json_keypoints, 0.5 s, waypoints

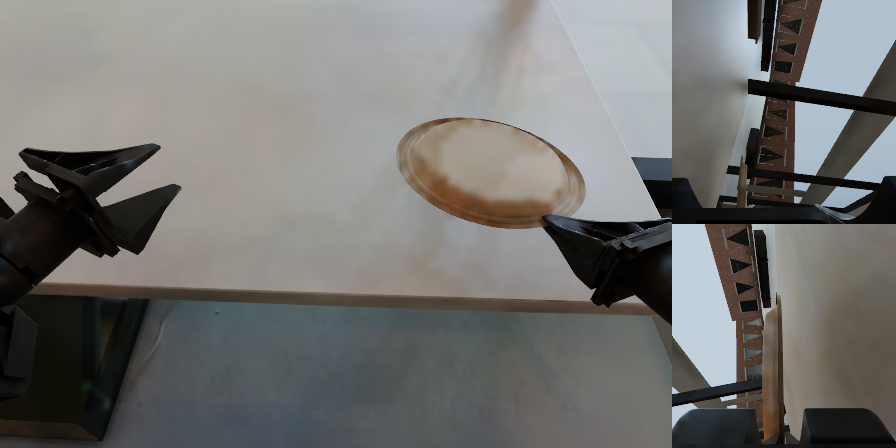R 394 -195 127, 89 41 -19, -21 1 -98, 4. L 391 216 190, 88 -47 2, 6 15 99, 51. Camera 61 36 533, 62 1 -78, 3 -100 1
{"right": {"points": [286.4, -243.4, 149.3, 396.2, -194.7, 138.8, 391.3, -194.5, 115.3]}, "left": {"points": [285.1, 272.5, 188.2, 393.0, 221.1, 224.9, 388.5, 210.3, 155.3]}}

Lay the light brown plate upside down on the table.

{"right": {"points": [252.8, -275.8, 111.8, 365.1, -234.0, 99.7, 361.6, -235.1, 80.0]}, "left": {"points": [284.9, 272.7, 187.6, 393.0, 221.4, 223.4, 388.2, 210.6, 154.7]}}
